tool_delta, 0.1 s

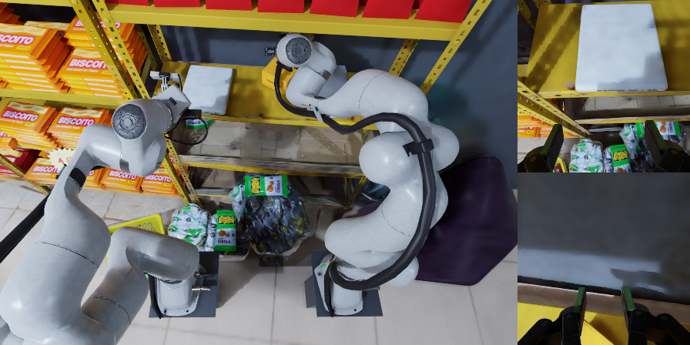R 92 711 912, -6 61 79, 100 -1 9, 44. L -240 693 593, 5 72 70, 100 0 -7, 91. Camera 791, 1 88 47, 100 -1 0

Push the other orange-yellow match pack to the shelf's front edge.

R502493501501501500501 L500500500500500500499
